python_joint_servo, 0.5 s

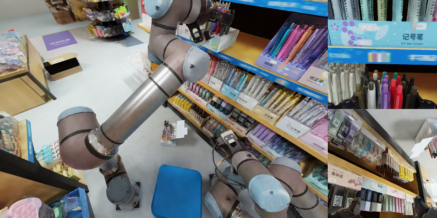R joints 127 -164 136 -113 -128 24, 150 -230 423, 86 -12 -50, 11 99 -5, 88. L joints 27 -87 56 -133 -84 179, 437 -193 822, 53 -80 -29, -83 -55 0, 79. Camera -129 68 966, 65 -4 -76, -9 -100 -3
right.servo_j([2.218, -2.859, 2.374, -1.968, -2.232, 0.427])
right.gripper.move(0.088)
left.servo_j([0.467, -1.515, 0.979, -2.317, -1.466, 3.120])
left.gripper.move(0.079)

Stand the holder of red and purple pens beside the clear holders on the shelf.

left.servo_j([0.479, -1.420, 0.880, -2.315, -1.477, 3.125])
left.gripper.move(0.039)
